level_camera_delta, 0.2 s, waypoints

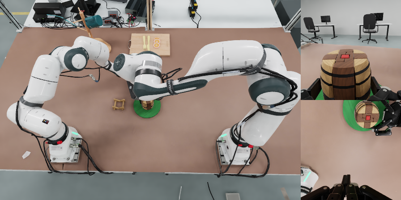R 46 821 466, 48 87 15, -29 0 96, 4. L -29 1058 509, 27 22 -94, -96 0 -28, 90. Camera 1123, -1 90 44, 100 1 0

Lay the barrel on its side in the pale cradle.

R500500500500500500501 L499501497502500501501
